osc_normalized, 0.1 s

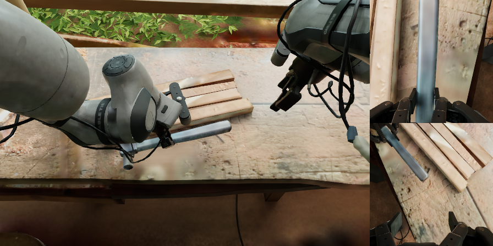R 454 -238 259, 9 28 -96, 93 -38 -2, 78. L 416 49 87, 8 -24 -97, -94 -34 0, 32. Camera -9 -24 828, 55 3 -84, 5 -100 0

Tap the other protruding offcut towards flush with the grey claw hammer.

[-0.009, -0.004, -0.011, -0.007, -0.002, 0.038, -0.74, -0.002, -0.011, -0.053, 0.000, 0.000, 0.000, 1.00]
